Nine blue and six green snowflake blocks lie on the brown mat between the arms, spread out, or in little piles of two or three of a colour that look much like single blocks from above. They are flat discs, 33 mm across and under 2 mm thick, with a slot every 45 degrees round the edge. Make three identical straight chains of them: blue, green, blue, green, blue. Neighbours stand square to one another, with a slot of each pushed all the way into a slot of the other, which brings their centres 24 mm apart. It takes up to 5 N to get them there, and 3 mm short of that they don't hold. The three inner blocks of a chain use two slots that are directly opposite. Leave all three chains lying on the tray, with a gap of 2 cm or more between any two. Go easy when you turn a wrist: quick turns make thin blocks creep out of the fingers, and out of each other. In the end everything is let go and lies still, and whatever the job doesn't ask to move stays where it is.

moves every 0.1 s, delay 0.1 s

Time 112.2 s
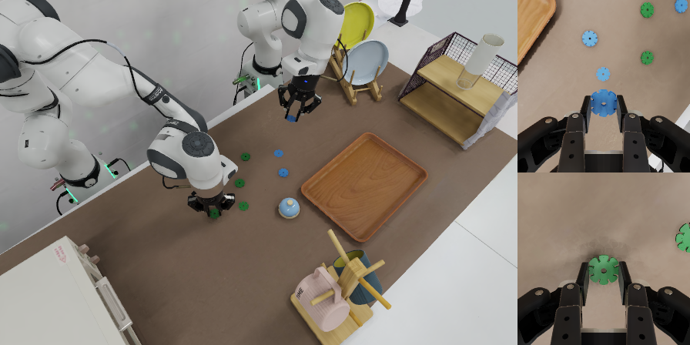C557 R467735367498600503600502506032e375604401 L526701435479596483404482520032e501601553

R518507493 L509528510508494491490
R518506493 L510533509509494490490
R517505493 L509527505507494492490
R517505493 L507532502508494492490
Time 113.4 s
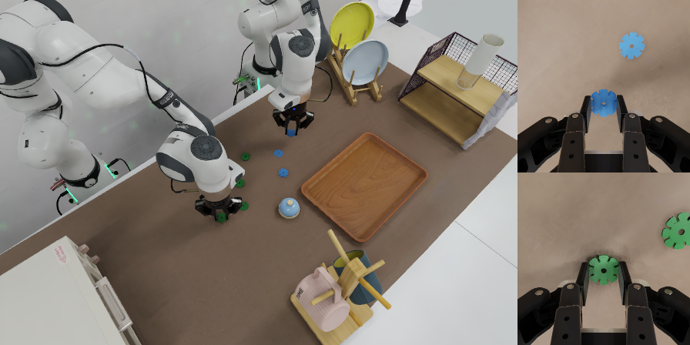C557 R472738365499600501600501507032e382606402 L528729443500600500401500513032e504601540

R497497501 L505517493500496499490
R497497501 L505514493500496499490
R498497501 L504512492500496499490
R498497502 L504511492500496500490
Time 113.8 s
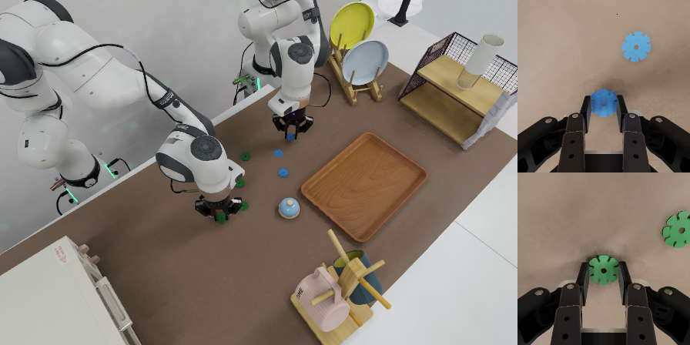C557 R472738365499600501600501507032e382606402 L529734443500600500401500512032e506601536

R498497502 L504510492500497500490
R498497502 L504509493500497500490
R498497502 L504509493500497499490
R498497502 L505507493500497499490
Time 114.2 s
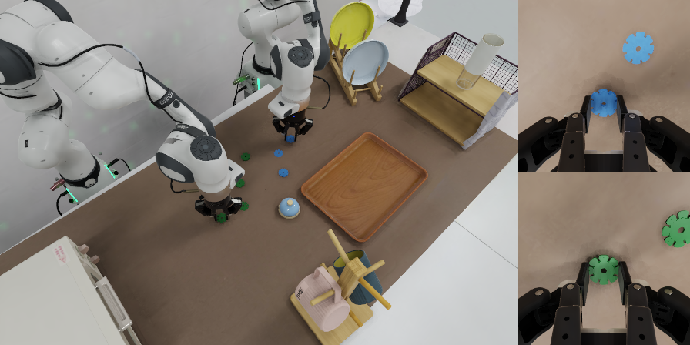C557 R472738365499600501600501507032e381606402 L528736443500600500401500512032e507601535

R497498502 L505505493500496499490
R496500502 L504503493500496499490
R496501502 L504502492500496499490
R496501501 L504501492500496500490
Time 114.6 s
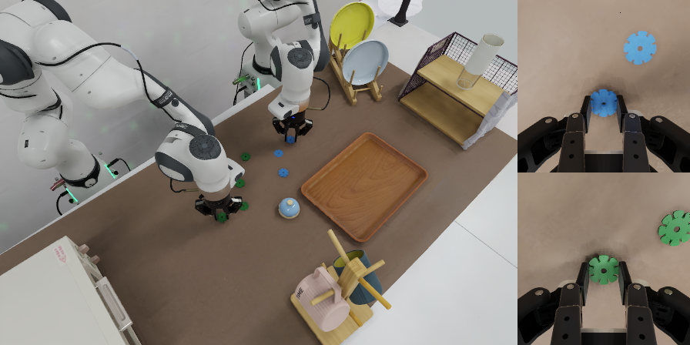C557 R472737365500600501600500507032e381606402 L528737443500600500401500512032e507601534

R497501501 L504501492500496500490
L504501493
L503501493
L502500494
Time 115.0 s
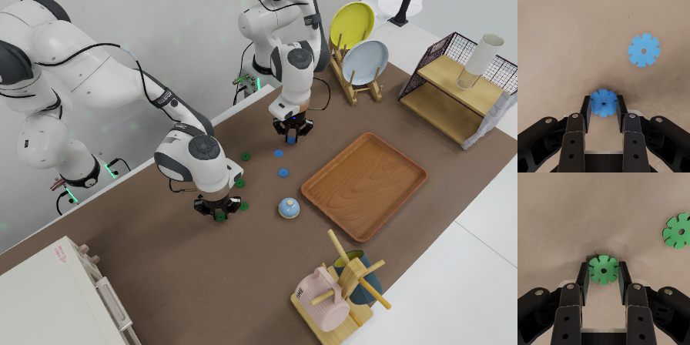C557 R471737366499600501600500507032e380606402 L529737442501600500400501510032e508601533

L501500496
hold
hold
L500499502
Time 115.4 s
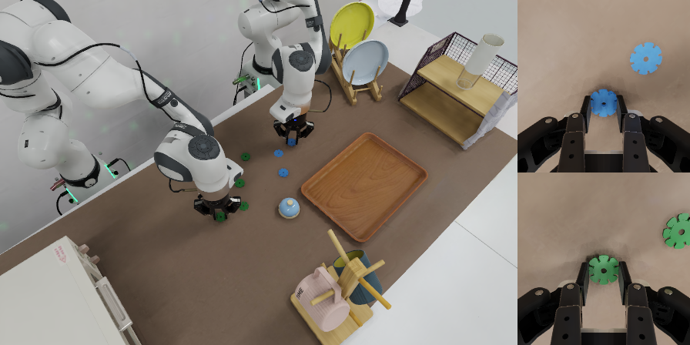C557 R471737366499600501600500507032e380606402 L530738440500600500400500509032e509602531

L500499502
L499499502
L499499502
L499499502
L499499502
L499499502
L499499502
R500501499 L499499502
R500502499 L499500502
R500503500 L499501501
R500505500 L500503501
R500506500 L500504501
R501507499 L500505501
R501507499 L500506501
R502507499 L500506501
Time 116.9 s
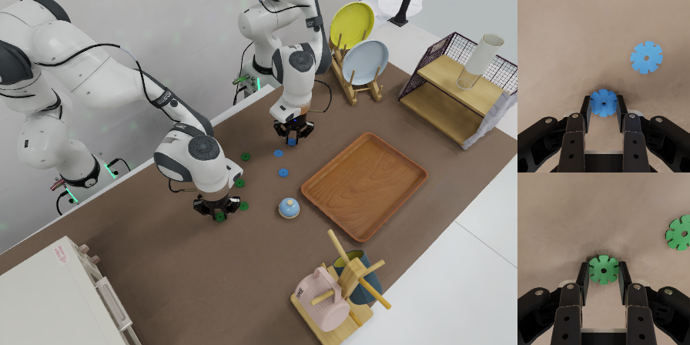C557 R471738366499600501600501507032e380606402 L530738441500600501400500509032e509602531

R503507499 L500507500
R503507499 L500507500
R504508498 L500507499
R504508498 L500507499
R504508498499501500514 L500507498499500500514
R504508498499501500510 L500507498499500500510
R504508498499501500510 L500507498499500500510
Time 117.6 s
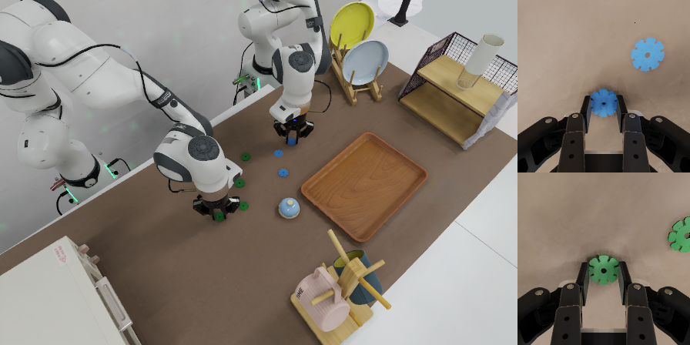C557 R470738366499600502600501507035e380606402 L530738441500600501400500510035e509602531

R504508498 L499506498
R504507498 L499504498
R505507498 L500502499
R505507497 L499502499
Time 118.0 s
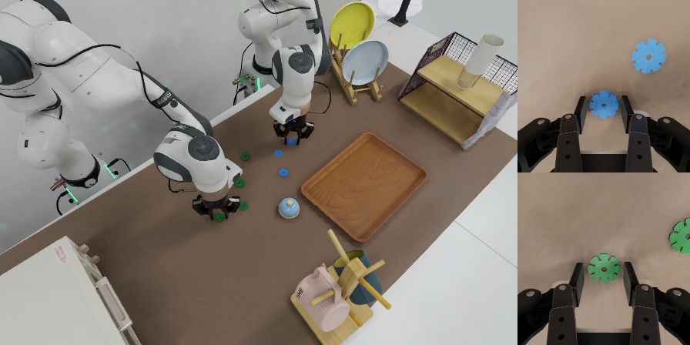C557 R470738366499600502600501507042e380606402 L530739441500600500400500510042e510602531

R505506498 L499502500
R504504498 L499502500
R503502499 L499502500
R503502499 L499502500
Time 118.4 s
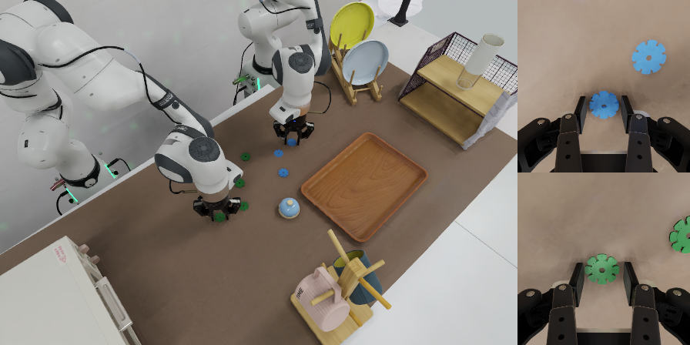C557 R471740366499600501600501507042e382606402 L530739441500600500400500510042e510602531

R502502499 L499502500
R502502499 L499502500
R502502499 L499502500
L499502500
L499502500
L499502500
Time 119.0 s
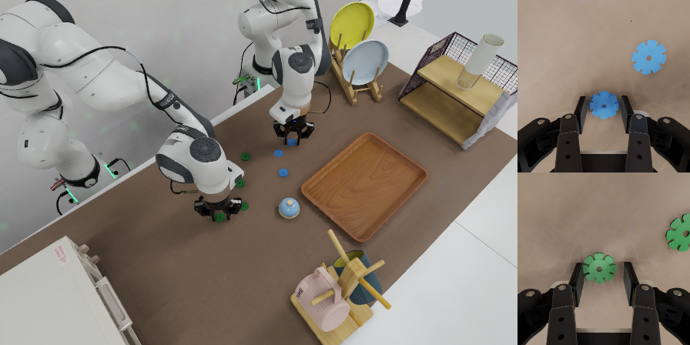C557 R471740365499600501600501506042e382607402 L530739441500600500400500510042e510602531

R499502500 L499502500
R499502500 L499502500
R499502500 L499502500
R499502500 L499502500
R499502500500500500490 L499502500
R499502500500500500490 L499502500
R498502500500500500491 L499502500
R500500500 L499502500
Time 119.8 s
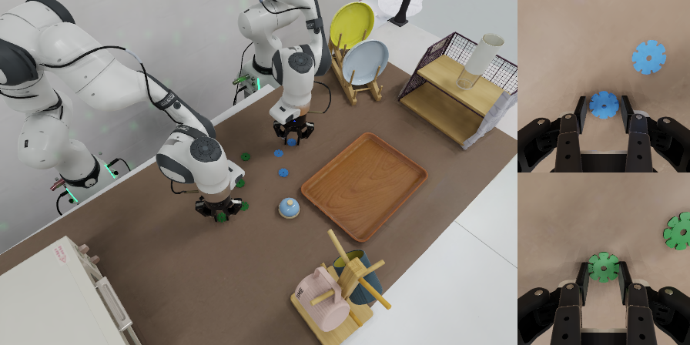C557 R472739365500600501600500506032e382607402 L530739441501600500400500510042e510602531

L499502500
L499502500
L499502500
R500494500500500500468 L499494499
R500488500500500500468 L498485499
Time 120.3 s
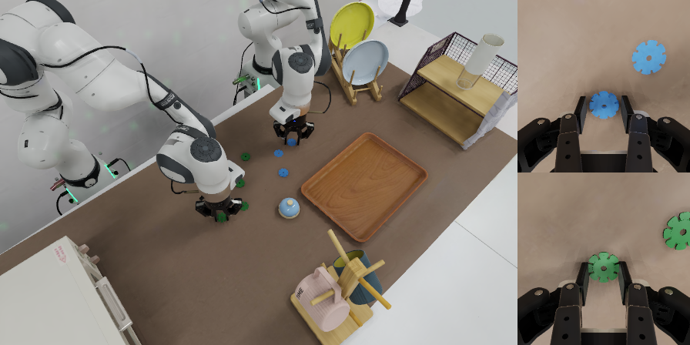C557 R472739365500600501600500506032e382607402 L530739441501600500400500510042e510602531

R500473500499499499468 L494481495
R499458500498497499490 L490476492
R497453500497496499490 L490475491
R494442501494492497490 L486476488
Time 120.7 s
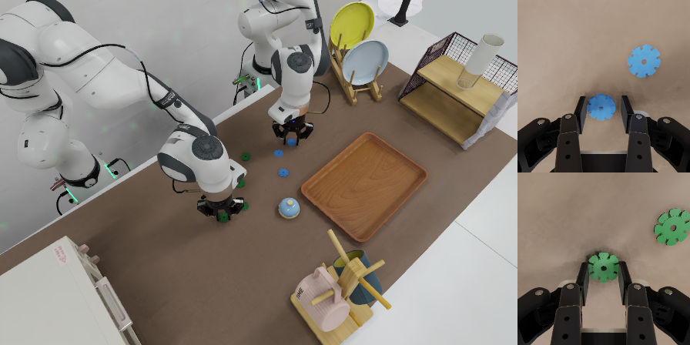C557 R474737365500600500600500507032e381606402 L528738439500600500400500510042e509602531

R490436501491488495490 L483478486
R487445502492490495490 L485481490
R485444502491489495490 L484485488
R482444501490487494490 L483488486
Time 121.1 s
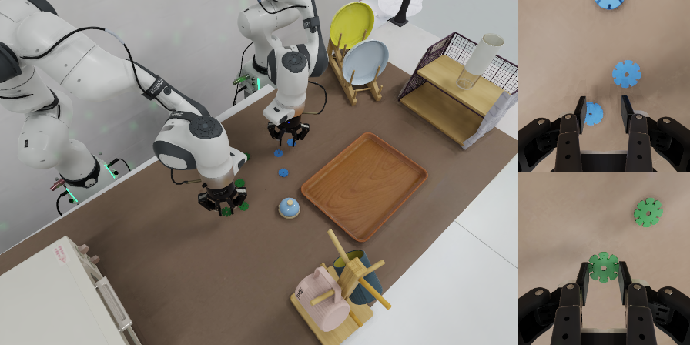C557 R477724363504600492599497515032e374604401 L524735436500600499400501510042e509602530

R481455501491489496490 L487490488
R480451499490488495490 L486496486
R480448496489487495490 L486500485
R480456496491490496490 L489500488
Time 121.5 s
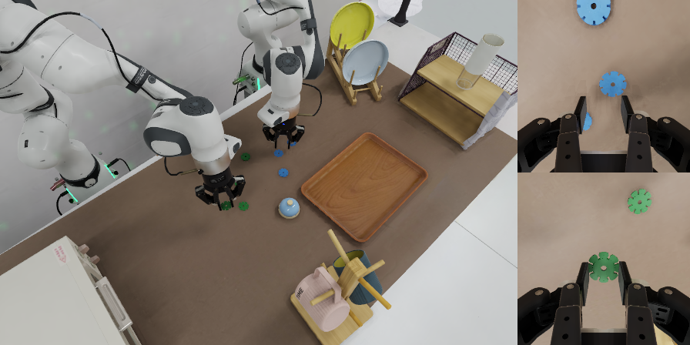C557 R478714363510598483596495527032e366602401 L520735433501600499400501509042e509602529

R479452493489489495490 L492502490
R479449490487487495490 L496503492
R479458491489489496490 L498500493
R480454490488489496490 L499499494
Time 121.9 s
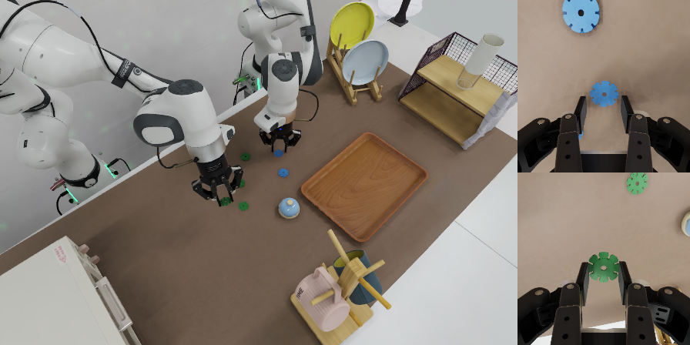C557 R478703361516595475593494537032e358601400 L518738431500600500400500509042e511603525

R480451487487487496490 L499497494
R480458489488488497490 L500495494
R479455486487488497490 L500493495
R479451484485487497490 L500493495
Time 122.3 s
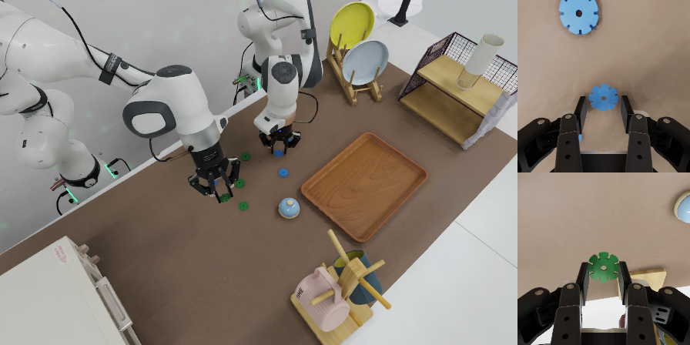C557 R479693358523592467589495546032e352600400 L518740431500600501400500509042e512603524

R479459486487489497490 L500493495
R480455484486488497490 L500493495
R480452482484487497490 L500494496
R480459485486489497490 L500495498
